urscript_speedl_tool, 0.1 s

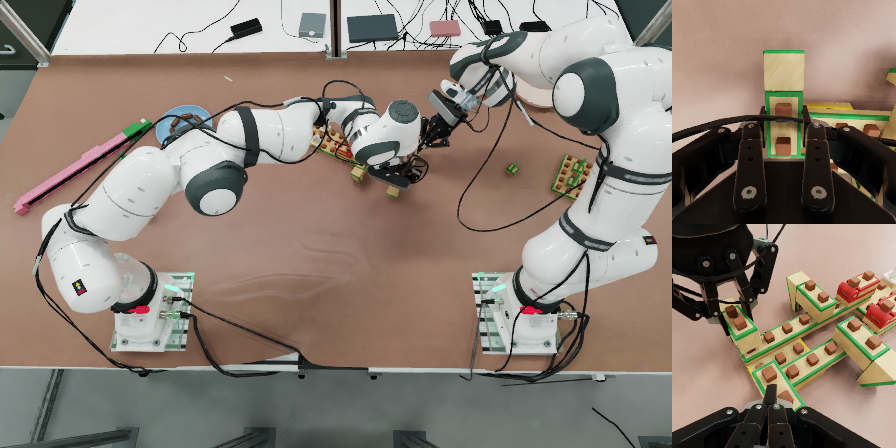R 246 1001 726, -60 72 -35, -48 2 88, 0. L 175 1022 624, 9 99 8, -89 4 46, 32. Camera 1087, -2 91 42, 100 2 0

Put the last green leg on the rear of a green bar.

speedl(in_tool([0.003, 0.001, 0.003, 0.00, 0.00, 0.00]), a=5) # right
rq_move(255) # right
speedl(in_tool([0.008, 0.015, -0.006, 0.49, 0.11, -0.03]), a=5) # left
rq_move(254) # left
